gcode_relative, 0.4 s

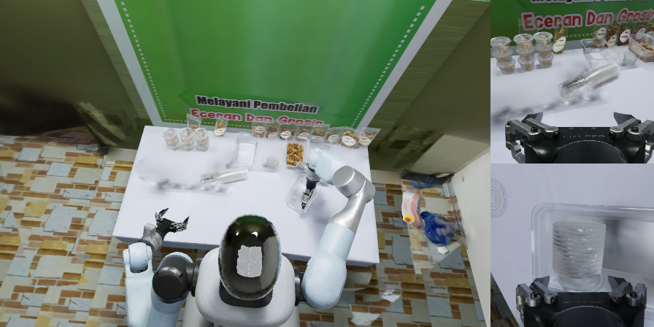R 459 -287 62, -38 -1 -93, 83 -44 -34, 88. L 299 318 229, 78 -25 -57, -28 -96 4, 104. Camera -90 11 1477, 47 2 -88, 8 -100 2

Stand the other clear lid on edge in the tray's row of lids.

T1 G91 G1 X23.2 Y1.3 Z65.4 A0.1 B0.0 C-0.2 S87.9
